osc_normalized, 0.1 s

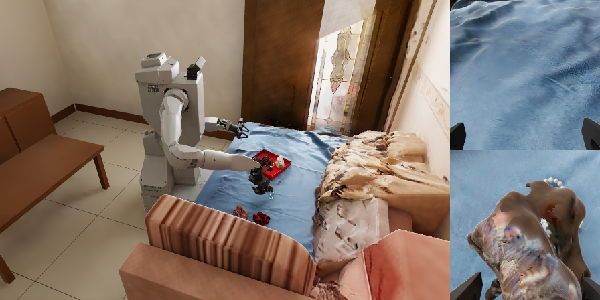R 574 -386 83, 21 23 -95, 73 -69 0, 71. L 445 244 73, 94 0 -34, -1 -100 -2, 89. Base. Camera 553 -1786 1302, -12 82 -56, 99 14 0

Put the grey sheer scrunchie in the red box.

[0.016, 0.081, 0.002, 0.003, 0.006, 0.018, -0.45, 0.000, 0.000, 0.000, 0.000, 0.000, 0.000, -0.99, 0.000, 0.000, 0.000]
